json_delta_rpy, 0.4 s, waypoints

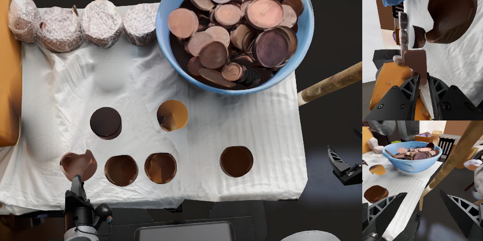R 264 -408 180, 77 29 -57, 38 -92 4, 82. L 225 270 68, 86 18 -47, -46 -11 -88, 17. Camera 109 0 1067, 25 -2 -97, -6 -100 0

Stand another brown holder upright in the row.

{"left": {"position": {"x": 2.2, "y": 4.2, "z": -21.3}, "rotation": {"roll": 1.5, "pitch": 0.7, "yaw": -1.8}, "grip": 0.00}}
